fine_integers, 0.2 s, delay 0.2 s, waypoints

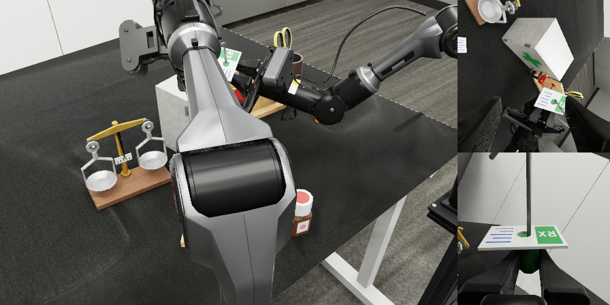R 447 -31 272, 87 46 19, 32 -81 50, 20. L 389 105 346, 55 -41 -73, 63 -38 68, 66. Camera -143 470 685, 59 -50 -64, -65 -76 -1
44675,-3072,27179,17288,9605,23950,1960,38869,10478,34591,21296,11617,3964,6572

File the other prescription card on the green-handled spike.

40662,-6218,27179,20712,9548,24314,720,38110,11129,30591,23637,8935,4514,6624
